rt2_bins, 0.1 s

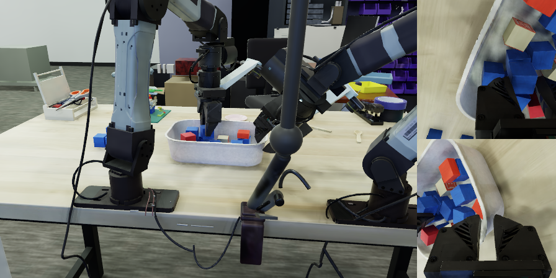R 193 -28 58, 62 32 -72, -40 -66 -64, 17. L 279 116 64, -2 2 -100, -93 -36 1, 29. Camera -547 22 349, 93 10 -36, 11 -99 0

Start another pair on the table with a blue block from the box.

0 128 128 128 128 128 128 212 129 130 141 127 127 131 206
